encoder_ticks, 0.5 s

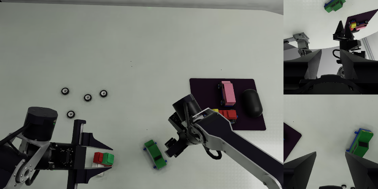R joints 33 97 61 -39 0 -10, 291 -98 83, 22 15 -96, -69 72 -4, 61. L joints -19 57 54 -53 44 64, 177 102 244, 15 -78 -60, 97 0 24, 39. Camera 23 16 885, 46 2 -89, 5 -100 1
2423,3154,2747,1607,2043,1930,61,1828,2698,2657,1448,2543,2775,39

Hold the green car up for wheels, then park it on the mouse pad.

2498,3105,2673,1665,2074,2083,61,1828,2698,2657,1448,2543,2775,39
